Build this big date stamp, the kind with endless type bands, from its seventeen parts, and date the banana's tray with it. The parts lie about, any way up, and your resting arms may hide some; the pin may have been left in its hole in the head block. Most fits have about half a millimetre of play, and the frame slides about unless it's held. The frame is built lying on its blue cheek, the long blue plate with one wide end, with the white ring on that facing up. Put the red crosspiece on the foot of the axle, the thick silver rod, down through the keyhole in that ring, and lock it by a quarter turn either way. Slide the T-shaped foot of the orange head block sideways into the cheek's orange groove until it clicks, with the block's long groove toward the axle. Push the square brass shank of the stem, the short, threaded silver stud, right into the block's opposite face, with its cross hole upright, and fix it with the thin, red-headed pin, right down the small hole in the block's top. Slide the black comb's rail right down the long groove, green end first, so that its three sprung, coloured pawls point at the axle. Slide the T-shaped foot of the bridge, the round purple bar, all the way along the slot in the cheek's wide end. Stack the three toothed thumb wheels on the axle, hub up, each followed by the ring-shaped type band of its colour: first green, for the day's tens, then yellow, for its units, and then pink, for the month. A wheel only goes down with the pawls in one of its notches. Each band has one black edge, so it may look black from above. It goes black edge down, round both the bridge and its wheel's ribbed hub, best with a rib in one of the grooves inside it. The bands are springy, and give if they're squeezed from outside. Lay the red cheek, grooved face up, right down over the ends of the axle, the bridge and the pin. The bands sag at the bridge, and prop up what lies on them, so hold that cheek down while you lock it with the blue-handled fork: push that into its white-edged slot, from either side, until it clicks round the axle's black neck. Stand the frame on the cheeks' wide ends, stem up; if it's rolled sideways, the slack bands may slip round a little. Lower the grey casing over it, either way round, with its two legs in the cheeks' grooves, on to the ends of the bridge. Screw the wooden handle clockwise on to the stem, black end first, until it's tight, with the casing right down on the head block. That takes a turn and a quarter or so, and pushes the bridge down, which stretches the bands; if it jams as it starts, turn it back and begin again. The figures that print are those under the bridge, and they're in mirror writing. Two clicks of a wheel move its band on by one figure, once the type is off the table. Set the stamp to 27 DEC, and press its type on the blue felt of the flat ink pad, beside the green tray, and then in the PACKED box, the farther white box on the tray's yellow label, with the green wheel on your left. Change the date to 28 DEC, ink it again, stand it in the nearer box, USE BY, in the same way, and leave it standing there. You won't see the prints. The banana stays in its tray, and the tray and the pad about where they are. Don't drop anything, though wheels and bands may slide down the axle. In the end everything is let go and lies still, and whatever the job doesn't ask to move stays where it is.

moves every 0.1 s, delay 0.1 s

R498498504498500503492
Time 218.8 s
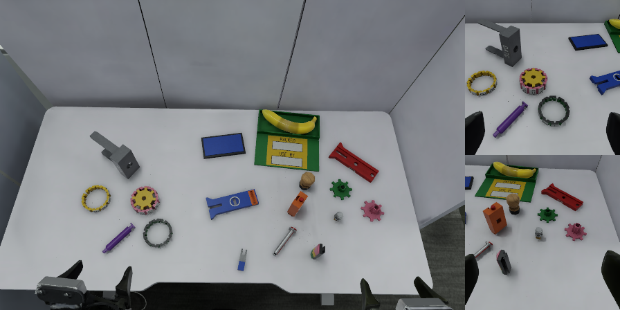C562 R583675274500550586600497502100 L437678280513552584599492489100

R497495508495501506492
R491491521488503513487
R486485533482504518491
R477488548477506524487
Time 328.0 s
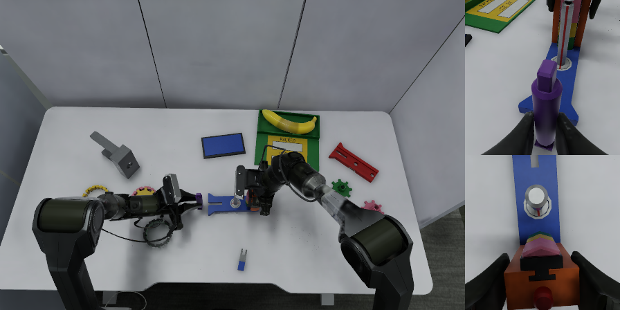C562 R518722334474596503504498600046 L481728333584550523528497404018

R505519488494499497490 L501497503
R505519488494499496490 L500497504
R505519488494499496490 L500497504
R505519488494500497490 L500497504
R505519488494499497490 L500497503
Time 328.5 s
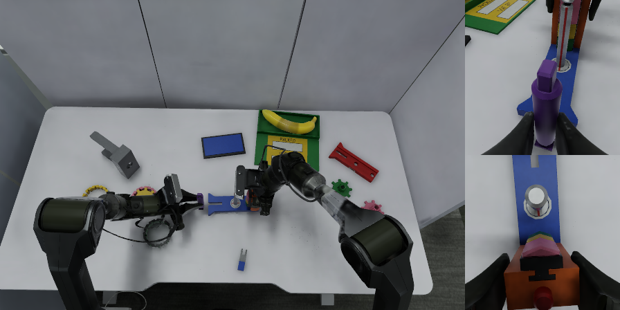C562 R518722334474596503504498600046 L482728333584549523528497404018

R505519488494499496490 L499498503
R505519487494499496490 L499498502
R505519487494500496490 L500498501
R505519488494499496490 L500498501
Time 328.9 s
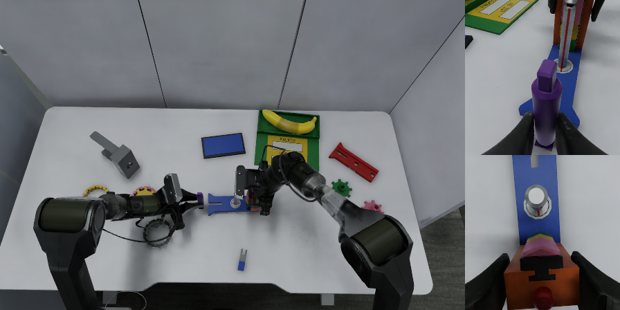C562 R518722334474596503504498600046 L482728333584549524529497404018

R505519487494499496490 L500498501
R505519487494499496490
R505519488494499496490
R505519487494499496490 L503500501500498500490
R505519487494499496490 L505501502500496500490
R505519488494499497490 L505501501500496501490
R505519488494499497490 L505502499
R505519488494499496490 L504502498
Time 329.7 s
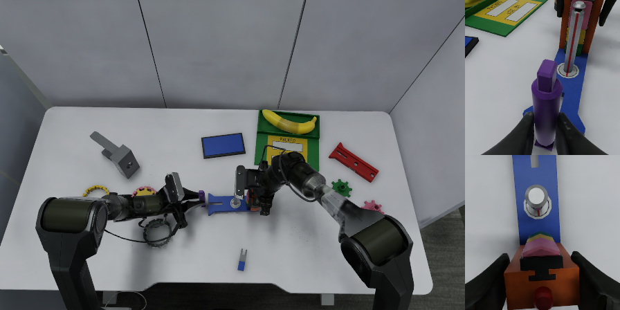C562 R518722334474596503504498600046 L483727335583549528533497406018

R505519487494499496490 L504501497
R505519487494500496490 L504500497
R505519488494499496490 L504500497
R505519487494499496490 L504500497
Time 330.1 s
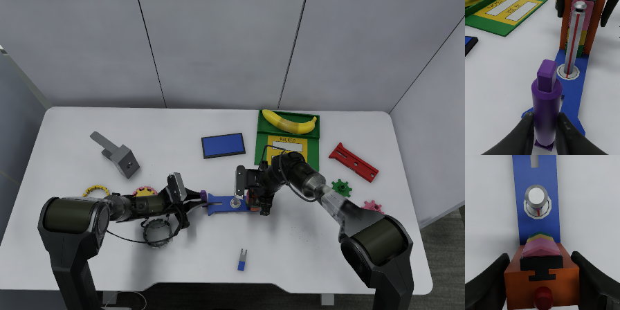C562 R518722334474596503504498600046 L484728335583549528534497406018

R505519487494499496490 L503499498
R505519488494499496490 L503499498
R505519487494499496490 L503499498
R505519487494499496490 L503498497
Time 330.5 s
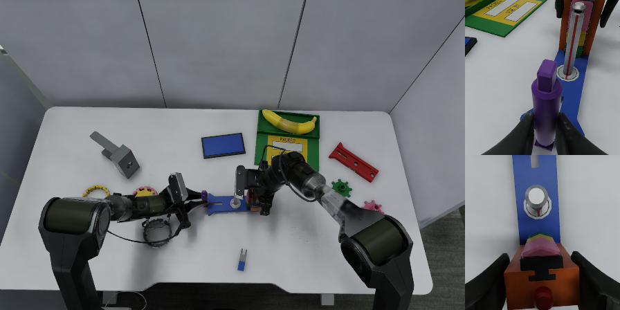C562 R518722334474596503504498600046 L484728335582549528534498406018

R505519488494499497490 L503498497
R505519488494499497490 L503498498
R505519488494499496490 L503499498
R505519487494499496490 L503499498
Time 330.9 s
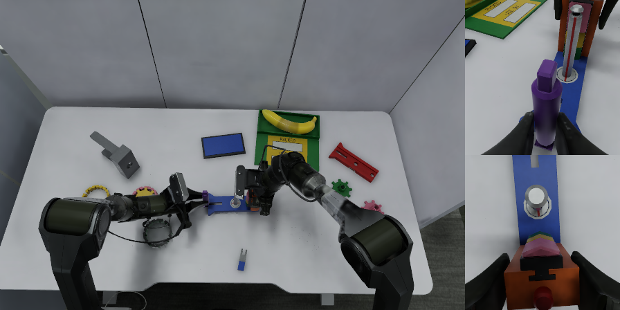C562 R518722334474596503504498600046 L485727335582549528533498406018

R505519487494500496490 L503499498
R505519488494499496490 L504500498
R505519487494499496490 L504500498
R505519487494499496490 L504500498
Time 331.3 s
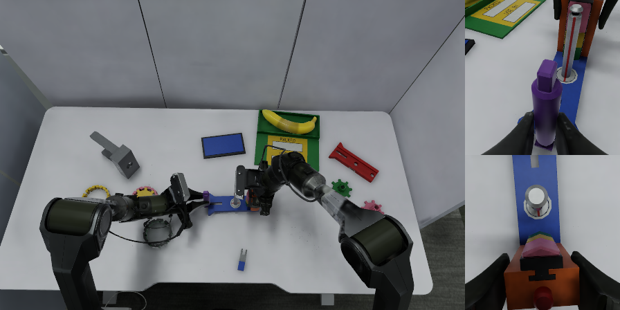C562 R518722334474596503504498600046 L486727334582550528533498406018

R505519488494499496490 L506500499
R505519487494499496490 L508500499
R505519487494499496490 L509500499
R505519488494499497490 L509500499
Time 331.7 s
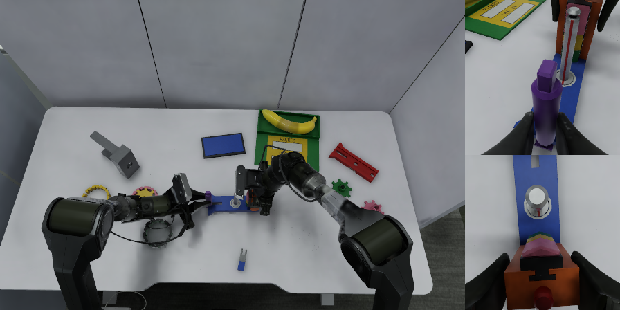C562 R518722334474596503504498600046 L487727334582550528533498406018

R505519488494499496490 L510500500
R505519487494499496490 L509500500
R505519487494500496490 L509500500
R505519488494499497490 L510500500
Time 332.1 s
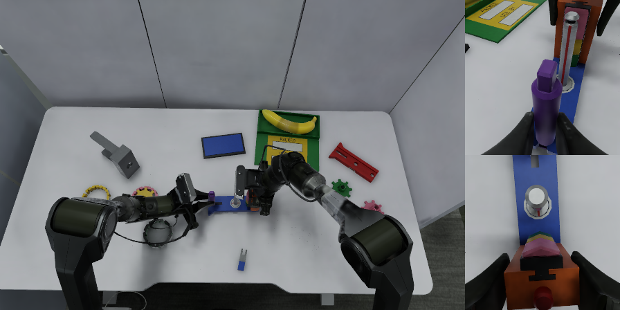C562 R518722334474596503504498600046 L490727334582550528534498406018

R505519488494499496490 L509500500
R505519487494499496490 L509500500
R505519487494500496490 L510500500
R505519488494499496490 L509500500
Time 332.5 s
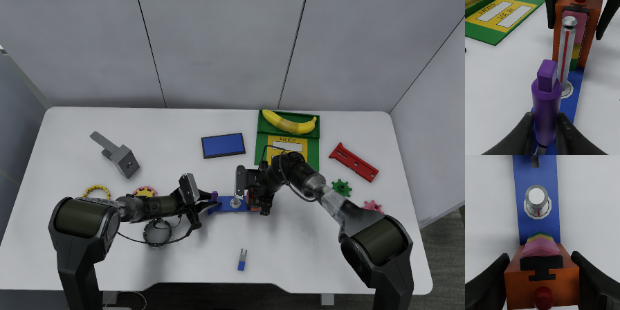C562 R518722334474596503504498600046 L492728334582550528534498406018

R505519487494499496490 L510500500
R505519487494499496490 L512500500
R505519488494499496490 L512500500
R505519487494499496490 L500500500500500500490
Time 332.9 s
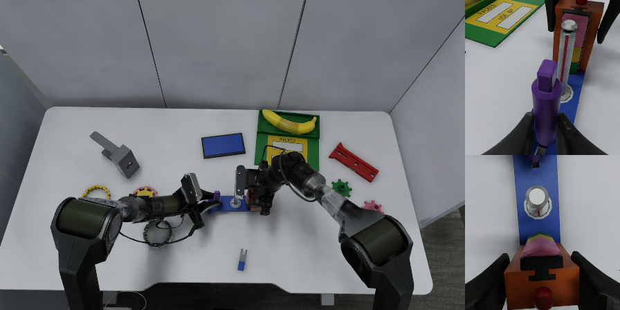C562 R518722334474596503505498600046 L493727335581550529535498406018

R505519487494499496490 L500500500
R505519488494499497490
R504518487494499497490
R505519487494498496490 L503499499500502499490
R505519487494498496490 L506497498501504497490
R505519487494499496490 L508496497501505496490
R504519487494499496490 L508496497501505496490
